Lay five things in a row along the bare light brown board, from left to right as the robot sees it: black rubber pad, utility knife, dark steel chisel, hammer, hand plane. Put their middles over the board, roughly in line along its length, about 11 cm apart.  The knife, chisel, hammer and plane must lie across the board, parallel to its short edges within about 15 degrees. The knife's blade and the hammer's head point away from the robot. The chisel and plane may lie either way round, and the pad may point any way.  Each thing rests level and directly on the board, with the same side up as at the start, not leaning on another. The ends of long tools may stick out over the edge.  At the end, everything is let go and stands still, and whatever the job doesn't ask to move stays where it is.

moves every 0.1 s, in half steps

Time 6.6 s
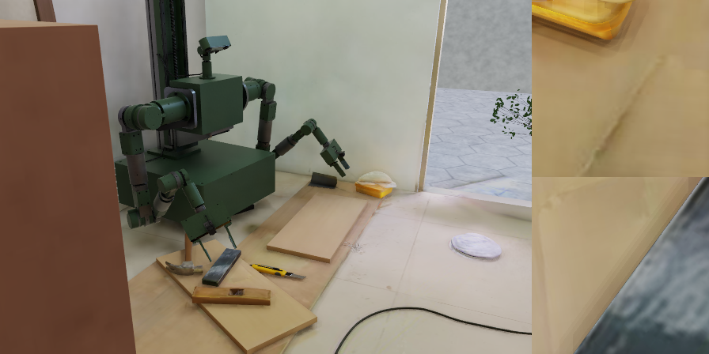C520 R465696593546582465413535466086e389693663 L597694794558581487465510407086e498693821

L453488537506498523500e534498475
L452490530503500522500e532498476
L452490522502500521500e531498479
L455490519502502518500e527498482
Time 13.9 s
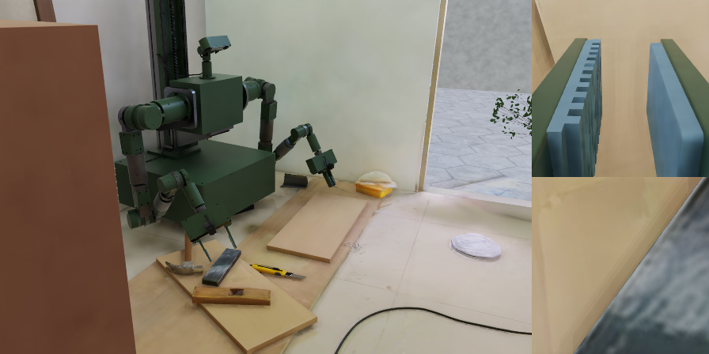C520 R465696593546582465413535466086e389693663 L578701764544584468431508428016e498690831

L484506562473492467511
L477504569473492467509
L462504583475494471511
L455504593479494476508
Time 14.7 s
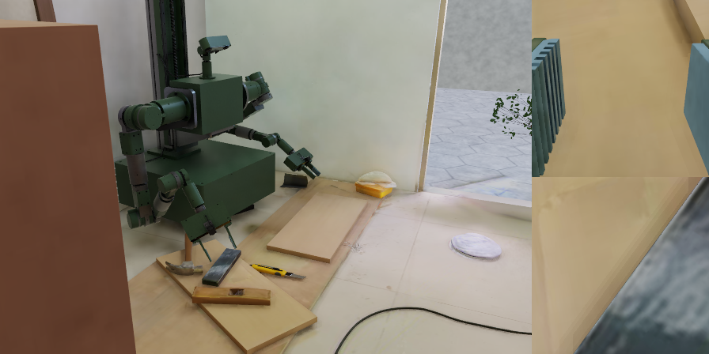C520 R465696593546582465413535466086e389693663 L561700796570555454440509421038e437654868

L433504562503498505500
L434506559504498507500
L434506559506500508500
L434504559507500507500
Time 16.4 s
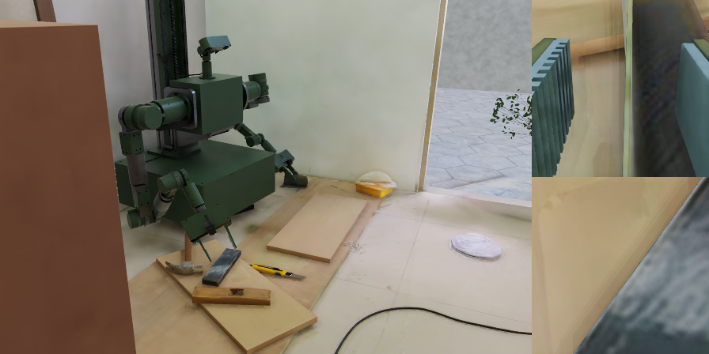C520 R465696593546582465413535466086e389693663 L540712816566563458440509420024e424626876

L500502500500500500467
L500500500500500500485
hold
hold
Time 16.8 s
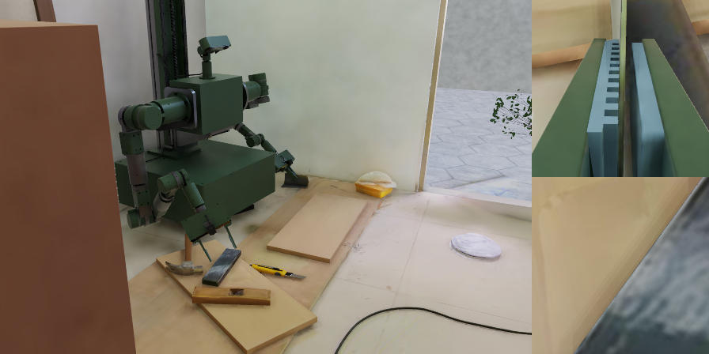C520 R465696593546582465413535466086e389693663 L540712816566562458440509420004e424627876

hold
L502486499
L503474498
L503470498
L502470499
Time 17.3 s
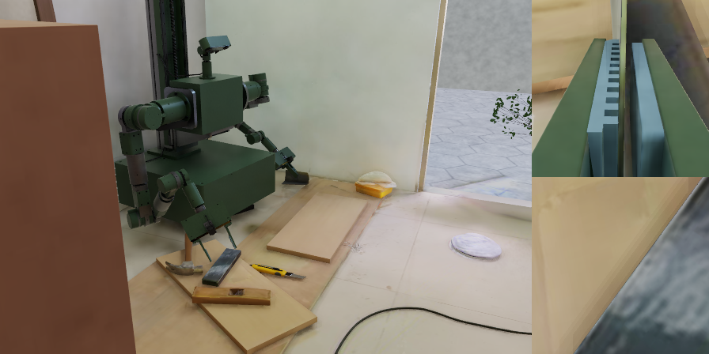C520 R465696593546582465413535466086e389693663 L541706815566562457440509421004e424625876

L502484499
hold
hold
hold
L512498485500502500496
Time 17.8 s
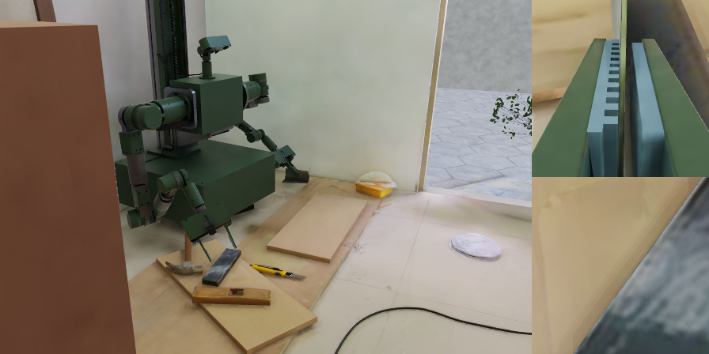C520 R465696593546582465413535466086e389693663 L541705814566562457440509421004e424626876

L524496467
L542492448496504498496
L552490434494506499496e546586493
L556486429496506501496
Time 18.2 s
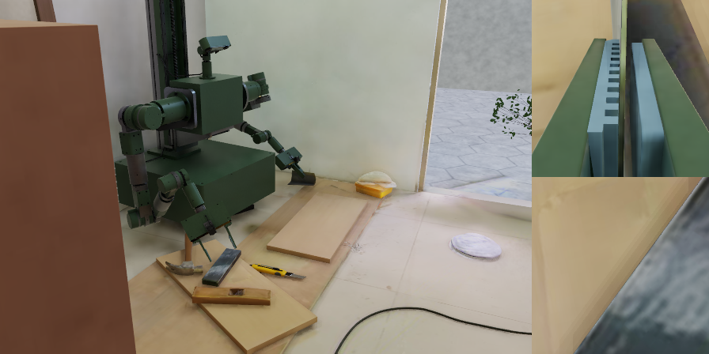C520 R465696593546582465413535466086e389693663 L550704803564561454438507422004e431640874

L556486426496506498496
L553488425496506498496
L551490425498506501496
L549488423501506502496
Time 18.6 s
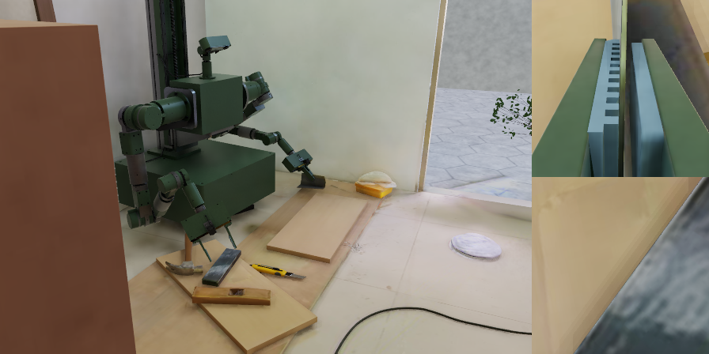C520 R465696593546582465413535466086e389693663 L560702787562562451434506425004e445661868

L547488423501508502497e592586464
L543490418502508503497e600580462
L541492417502508503497
L538492417503510505497
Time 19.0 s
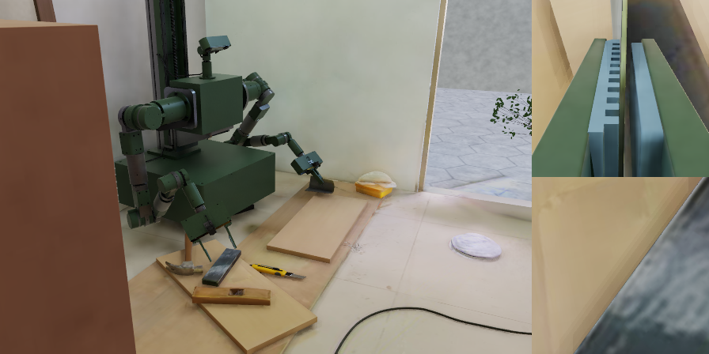C520 R465696593546582465413535466086e389693663 L569701770556565448429505429004e466678858

L533494417506510506497
L534494414506510506497
L532494415506508506497
L528502428505508504497
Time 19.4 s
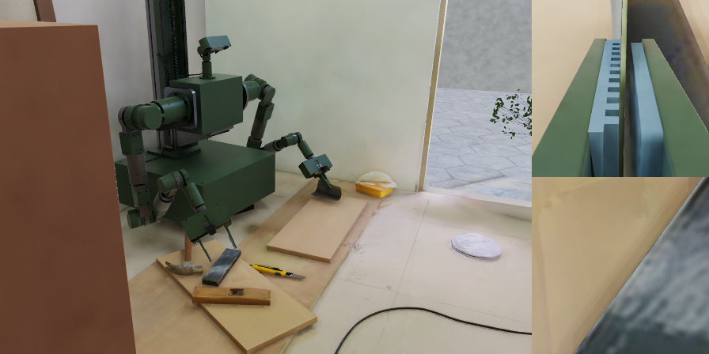C520 R465696593546582465413535466086e389693663 L575701752549570448424505435004e486688844

L524512443505506504497
L511518471
L503518491
L500512500500500500527
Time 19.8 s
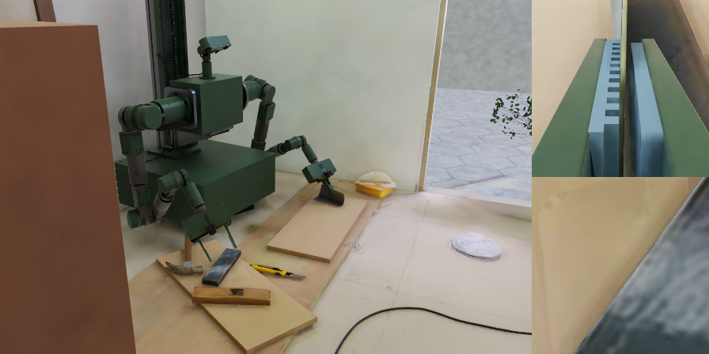C520 R465696593546582465413535466086e389693663 L577705747547572449423505436009e492690839

L500504500500500500527
L500502500500500500516
hold
hold
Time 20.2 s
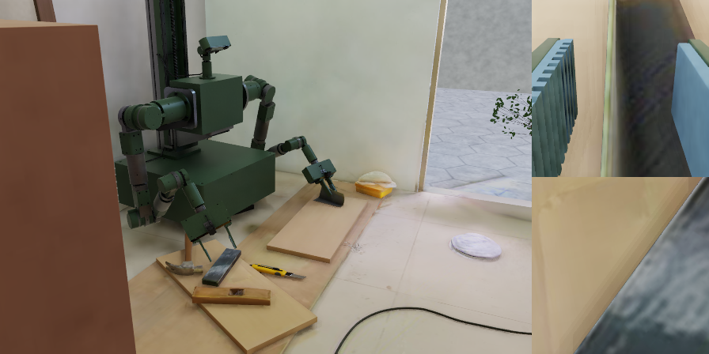C520 R465696593546582465413535466086e389693663 L577705747547572449423505436030e492690838

hold
L504480495
L508460490
L519438499497496499500
L527422511497492499500
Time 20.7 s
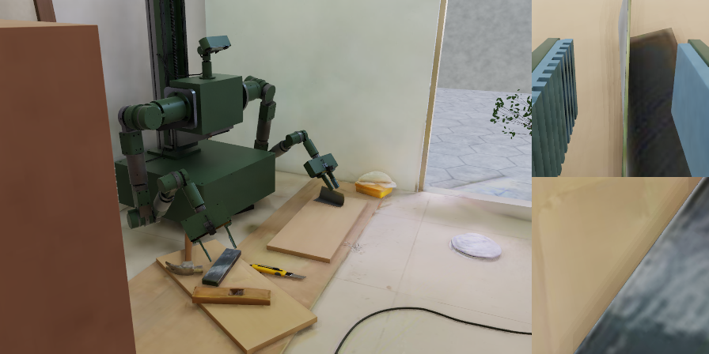C520 R465696593546582465413535466086e389693663 L580696747548571449424504435030e498691835

L537444545500484500500
L544472576500478500500
L533488567500482500534
L521492546502488499534
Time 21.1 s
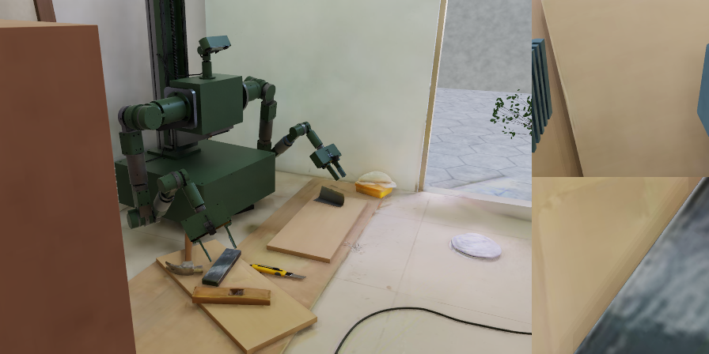C520 R465696593546582465413535466086e389693663 L588689759555571456434504425055e502690836

L510496522500494500518
L503500505
hold
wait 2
R509496503499498498500e502500496
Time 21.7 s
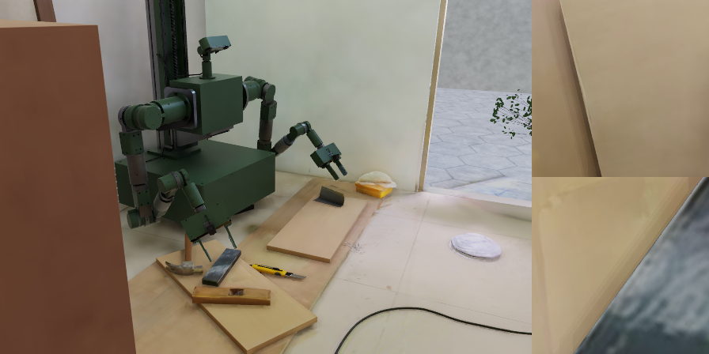C520 R465696593546582465413535466086e389693662 L588689761555571457435504424064e502690837

R536484507497492495500e508500480
R568468515494482492500e518500459
R594454525492474488500e527500440
R611444539491468487500e533496424
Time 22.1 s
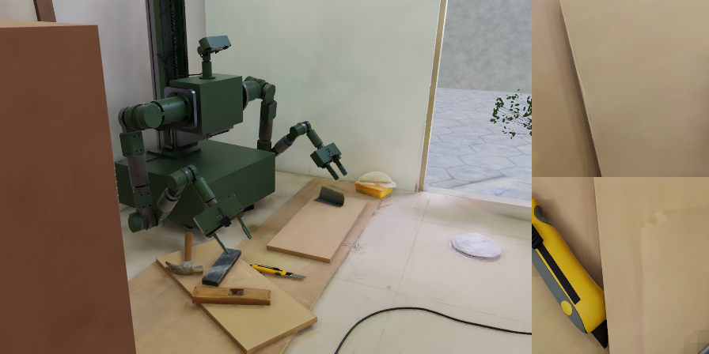C520 R481688598557576469422539452086e393693653 L588689761555571457435504424064e502690837

R618438550489462488500e539490408
R615440560487460492500e543482396
R606448568485458496500e543474389
R592464568486458500500e541464383
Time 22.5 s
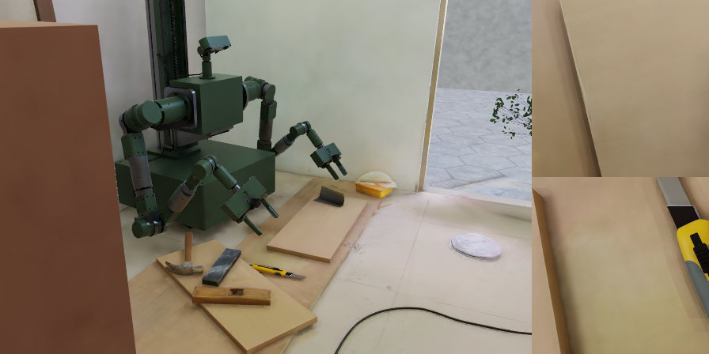C520 R505677612568571483443537427086e402688631 L588689761555571457435504424064e502690837

R573482562485460506500e539454379
R552498549483464511500e535444380
R533514531482470517500e531434382
R516530509483476521500e524428389
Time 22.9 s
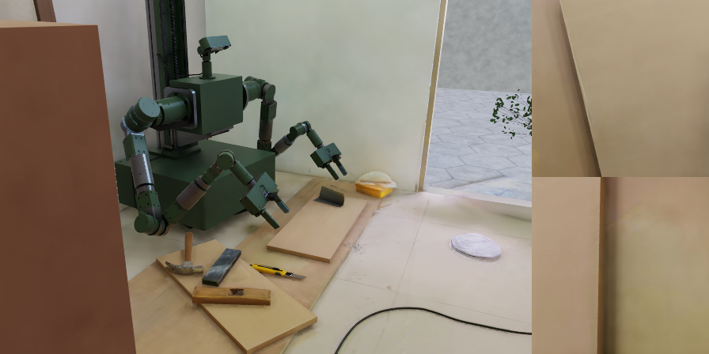C520 R515679622564577492461523411086e408676606 L588689761555571457435504424064e502690837

R501538487487482523500e515424398
R488542467487488523500e508424408
R479542451487496523500e501426420
R475536445490500524500e500430432
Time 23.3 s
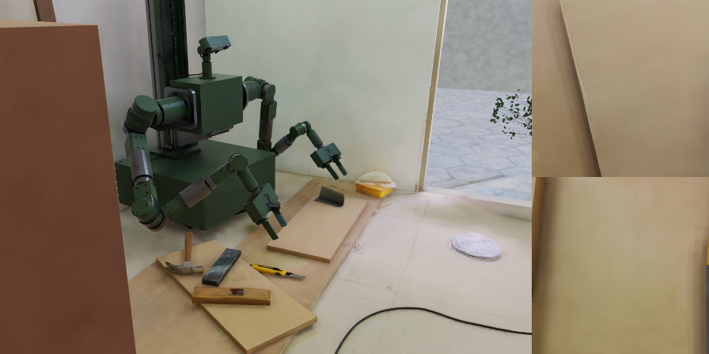C520 R512688616549586489465508407086e410661587 L588689761555571457435504424064e502690837

R474530443492502520500e496438445
R475522449493504514500e493450457
R479516461495504511500e493464471
R489510476497504507500e496478483
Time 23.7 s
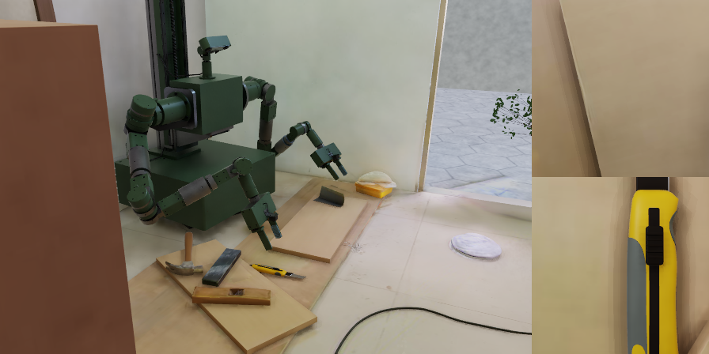C520 R507693606540590484462500407086e409651579 L588689761555571457435504424064e502690837

R496502491e498492494
hold
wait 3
R499516496502500499490
R500532490502498499490
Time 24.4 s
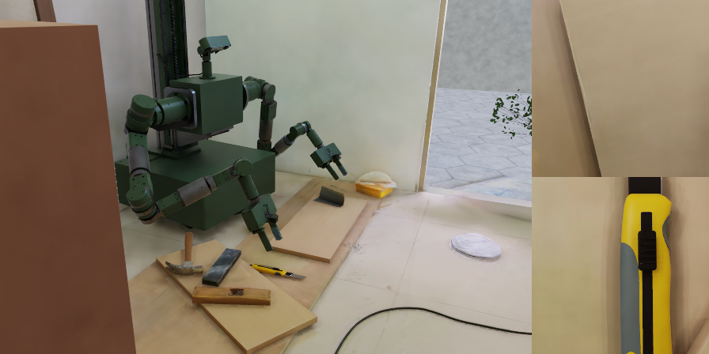C520 R508695605540590484462501408077e408651579 L588689761555571457435504424064e502690837

R498546487501498502483e479534522
R498554487501500502486e479540526
R498550489500500500487
R499542491500500500490
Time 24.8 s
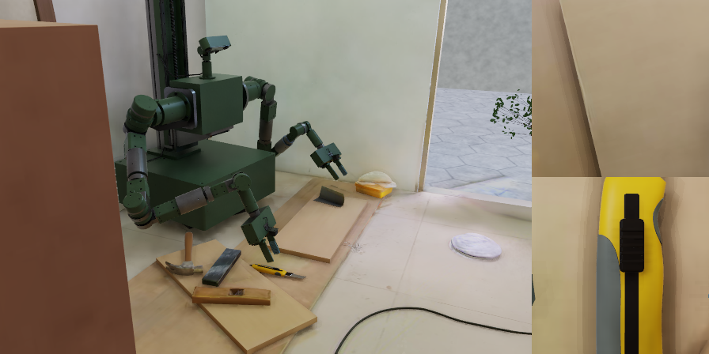C520 R507705602540591485462501407053e404657582 L588689761555571457435504424064e502690837

R499522496
R499506498
hold
hold
R499516498
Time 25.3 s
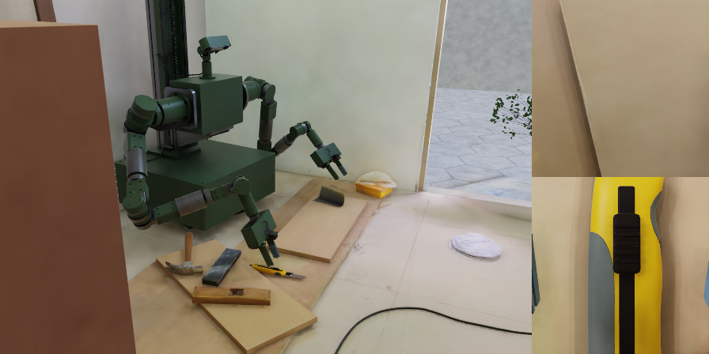C520 R507708602540591485462501407052e403658582 L588689761555571457435504424064e502690837

R499532496
R498536497
R499534498
R500530500
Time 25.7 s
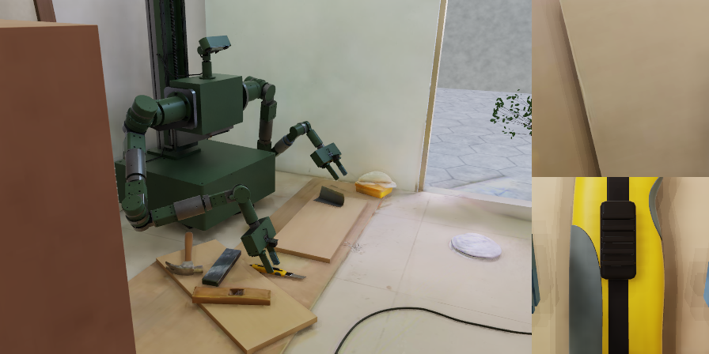C520 R507715601540591485462501408052e401660584 L588689761555571457435504424064e502690837

R500526500e497520517
R500514500498500501463e497516514
R499504503498500501463
R498500501500500500480
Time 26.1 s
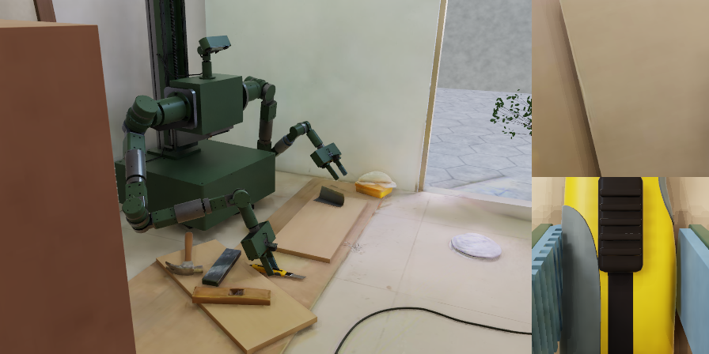C520 R507718601539591484462500407032e400662586 L588689761555571457435504424064e502690837

R500500500500500500483
R500500500500500500483
R500500500500500500483
R500488500
R500476500
R500462500
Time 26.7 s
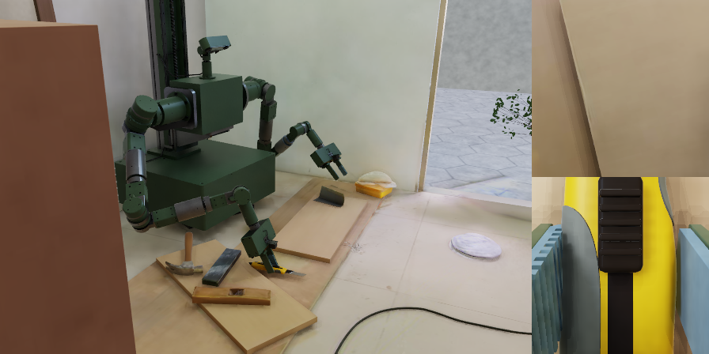C520 R507715601539591484462499407032e401661585 L588689761555571457435504424064e502690837

R502450499
R502456499
R502468499
R500484500
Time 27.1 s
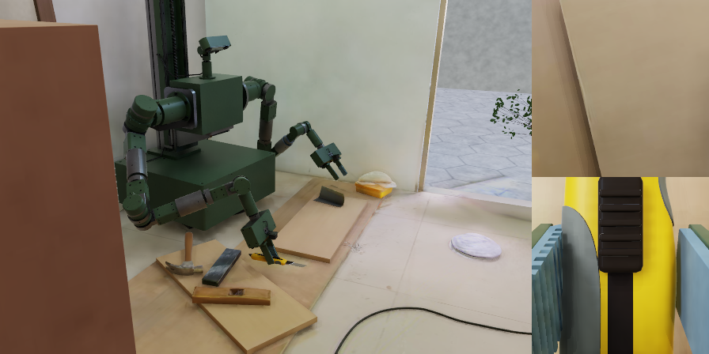C520 R507707601539591484463499407032e403659583 L588689761555571457435504424064e502690837

R500496500
hold
hold
R510496518
R517494536502500499490
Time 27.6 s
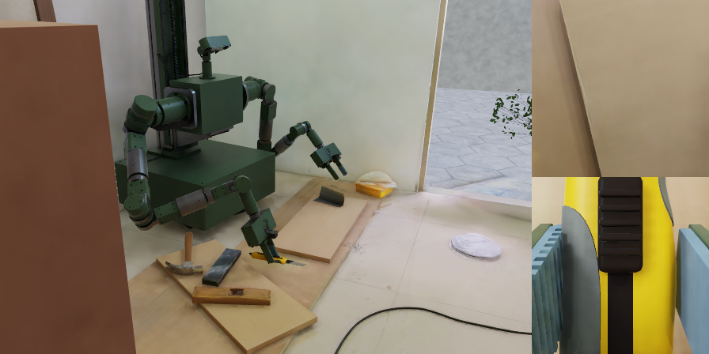C520 R508706603539591484462500408032e405659584 L588689761555571457435504424064e502690837

R532490568503500498490
R542488590506500498490
R550488606506500498490
R553490614505500497490
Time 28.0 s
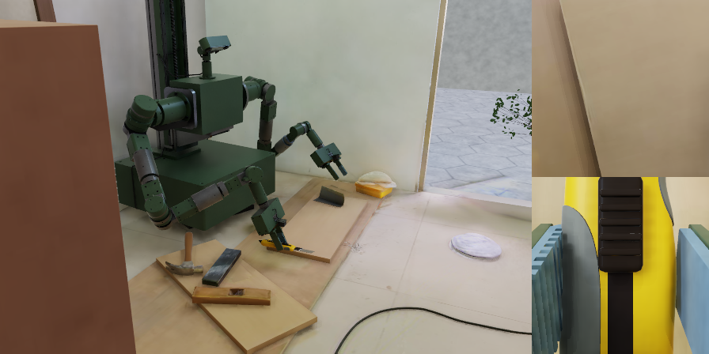C520 R517704623540591487461504408032e419662592 L588689761555571457435504424064e502690837

R555492620505498497490
R553496618506500498490
R553498618505500497490e573524586
R555500620505498497490e566524593
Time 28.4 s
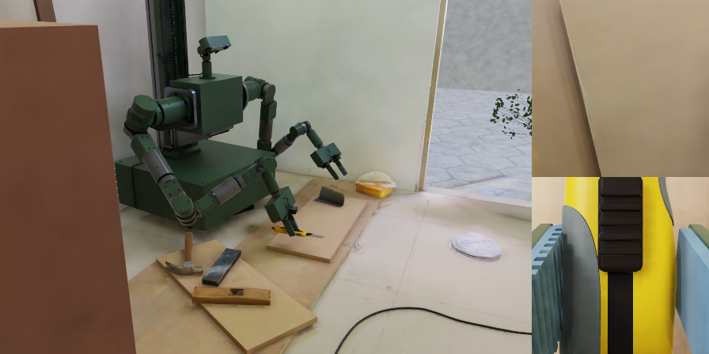C520 R528703648542590490462508408032e436666608 L588689761555571457435504424064e502690837

R553502621506500498490
R553502621506500498490
R555500620505500497490
R552500619505500497490e549504602
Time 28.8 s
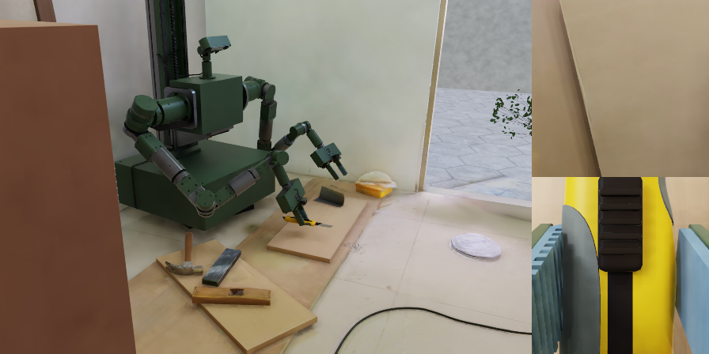C520 R540704673543590494461512409032e449667627 L588689761555571457435504424064e502690837

R553500621505500497490e544502608
R553500621508500497490
R553500621508500497490
R551502618
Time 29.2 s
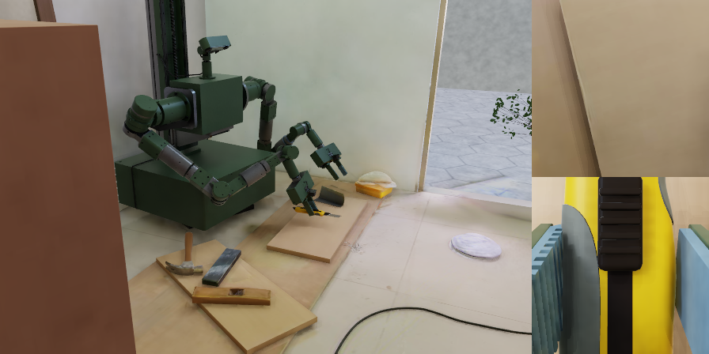C520 R551705699545589497460517410032e458664648 L588689761555571457435504424064e502690837

R551500618505498497490
R550500613505498497490
R533518577504500499490e512484579
R511514534e501496531 Le502500499
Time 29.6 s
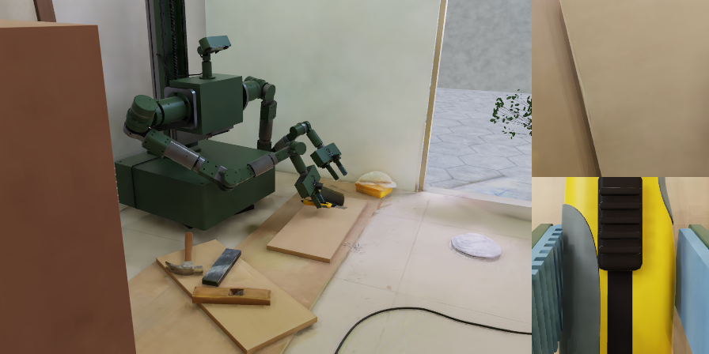C520 R560707718546589500461521410032e463659665 L588689761555571457435504424064e502690837

R507524522
R507528514
R501514504e500500500 Le502500499
R500512500
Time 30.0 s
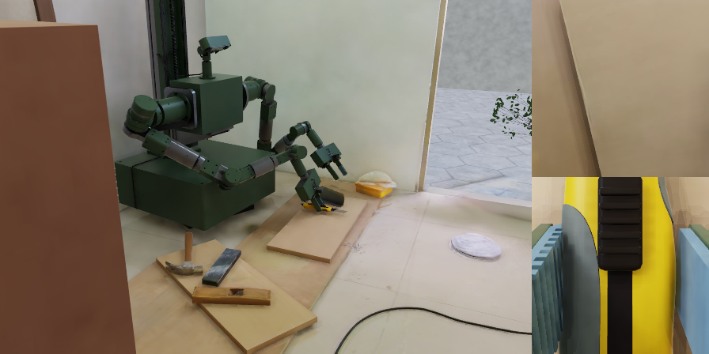C520 R561711720546589500461521410032e463659667 L588689761555571457435504424064e502690837

R500510500500500500514
R500506500500500500514
R500502500500500500509
hold
